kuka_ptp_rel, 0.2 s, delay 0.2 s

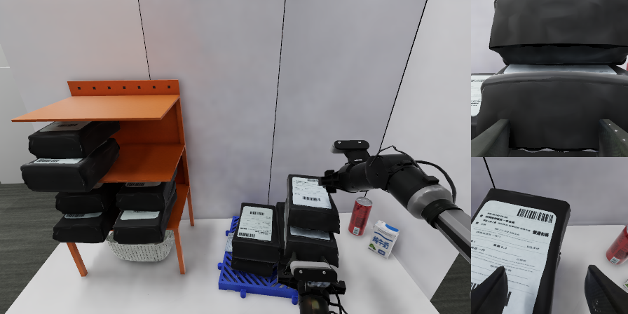R joints 2 84 -83 -2 40 1, 441 -301 333, 78 1 -62, 1 -100 1, 55. L joints -73 143 -111 -78 -67 62, 326 -207 189, 98 -21 -5, -21 -98 -2, 58. Camera -90 -22 683, 89 -2 -45, -3 -100 -1

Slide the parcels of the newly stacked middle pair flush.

R: PTP_REL {A1 0.71, A2 1.89, A3 -1.32, A4 0.17, A5 -0.22, A6 -0.09}
R: GRIP(54.9)
L: PTP_REL {A1 0.37, A2 0.59, A3 -1.28, A4 -0.20, A5 0.49, A6 0.68}
L: GRIP(58.1)
